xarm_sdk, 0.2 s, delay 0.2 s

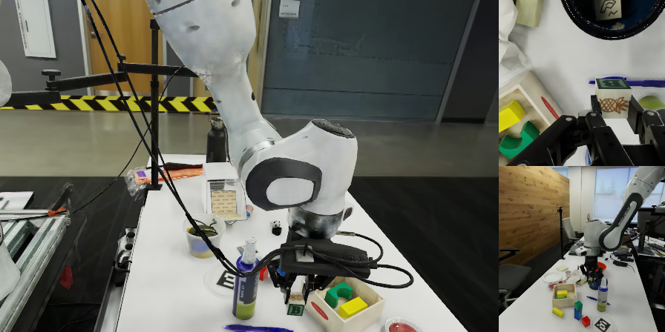R 562 -37 118, -1 2 -100, -99 15 1, 30. Camera 354 -507 607, 18 90 -41, 98 -15 9
arm.set_servo_cartesian([561.9, -37.1, 118.0, 179.3, 1.3, -98.5])
arm.set_gripper_position(291)

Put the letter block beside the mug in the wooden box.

arm.set_servo_cartesian([603.4, -7.3, 125.4, 175.5, 3.4, -119.7])
arm.set_gripper_position(2)
